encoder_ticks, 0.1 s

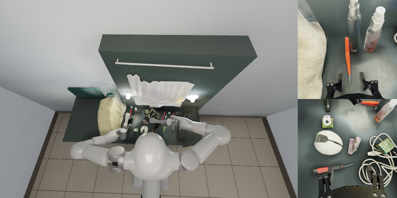R joints 84 52 -114 -120 55 27 12, 315 -12 133, 12 60 -79, 99 -4 12, 70. L joints -37 69 92 -119 -74 -2 49, 383 250 57, 75 -3 -66, -11 -99 -9, 36. Camera 40 7 1332, 41 3 -91, 4 -100 -1
3007,2634,751,684,2669,2354,2180,70,1624,2829,3089,694,1205,2022,2606,36

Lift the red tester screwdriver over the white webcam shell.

3009,2645,761,696,2692,2351,2193,71,1635,2799,3081,705,1193,1990,2647,36
